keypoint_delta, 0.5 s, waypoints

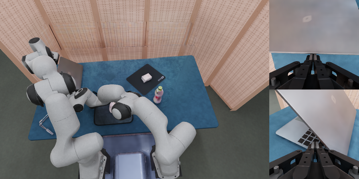R -540 1140 696, -47 51 72, 84 -1 55, 1. L -658 1014 821, -4 100 5, 7 6 -100, 1. Camera 1176, 0 85 53, 100 0 0

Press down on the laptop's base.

R499513506502501500495501495 L502509500500500505500500496
